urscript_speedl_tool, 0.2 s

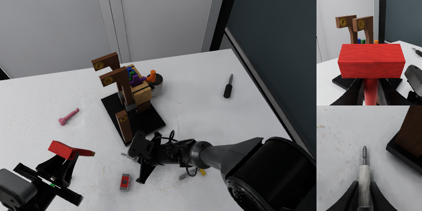R -71 628 234, -63 74 22, 32 0 95, 11. L -203 426 165, 40 4 91, 91 1 -40, 16. Camera 646, 0 81 58, 100 0 0

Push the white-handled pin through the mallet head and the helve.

speedl(in_tool([0.008, -0.001, -0.011, 0.00, 0.00, 0.00]), a=5) # right
rq_move(255) # right
speedl(in_tool([0.000, 0.000, 0.000, 0.00, 0.00, 0.00]), a=5) # left
rq_move(255) # left
